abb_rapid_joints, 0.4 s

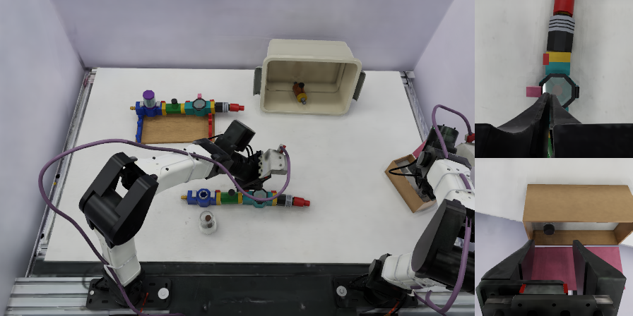R joints -24 79 49 -29 26 38, 261 -477 95, 25 -58 -77, 92 38 2, 52. L joints -42 103 66 -19 31 37, 264 -24 79, 1 -70 -71, -100 -2 0, 0. Camera -184 49 954, 52 -1 -85, -1 -100 1
T_ROB_R: MoveAbsJ [-23.7,78.8,48.6,-29.4,25.9,37.6], vmax, fine, tool0;
T_ROB_R: g_MoveTo 52.3;
T_ROB_L: MoveAbsJ [-41.8,102.6,65.7,-18.8,31.1,36.9], vmax, fine, tool0;
T_ROB_L: g_MoveTo 0.0;

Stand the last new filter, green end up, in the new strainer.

T_ROB_R: MoveAbsJ [-23.5,78.8,48.3,-29.1,27.3,37.5], vmax, fine, tool0;
T_ROB_R: g_MoveTo 51.7;
